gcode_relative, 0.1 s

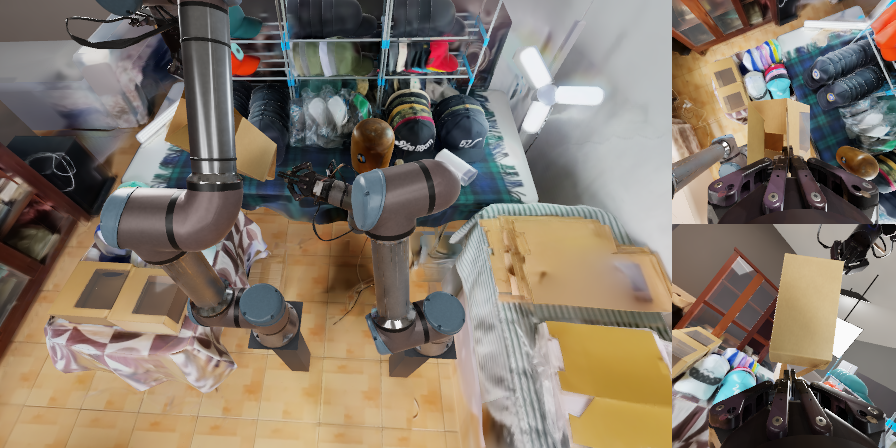R 388 233 291, 34 94 3, 75 -29 59, 4. L 401 379 592, 0 0 -100, 93 -38 -1, 3. Camera -280 6 1073, 53 5 -85, 5 -100 -3

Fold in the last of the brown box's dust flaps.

T1 G91 G1 X0.0 Y0.0 Z0.0 A0.0 B0.0 C0.0 S0.2
T2 G91 G1 X0.0 Y0.0 Z0.0 A0.0 B0.0 C0.0 S0.1
